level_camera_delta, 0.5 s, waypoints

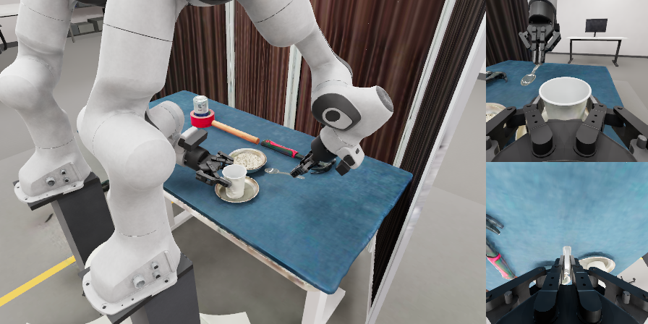R 160 550 778, -49 82 30, -53 0 -85, 8. L -31 576 784, 87 23 -44, -45 0 -89, 63. Camera 640, 0 55 83, 100 0 0

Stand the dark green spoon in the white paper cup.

R495492499499500498492 L500500500500500500460
